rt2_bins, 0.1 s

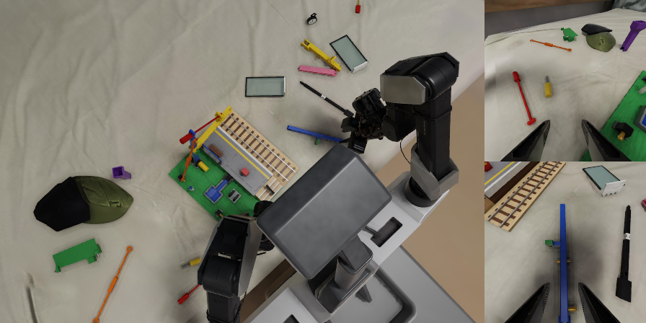R 216 -323 57, 29 17 -94, 53 -85 0, 33. L 225 165 61, 35 51 -79, 82 -58 -1, 39. Camera 207 104 1060, 15 -14 -98, -67 -74 0

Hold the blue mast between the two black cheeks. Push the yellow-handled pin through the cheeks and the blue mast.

0 128 128 128 128 128 128 164 127 134 126 129 127 134 152
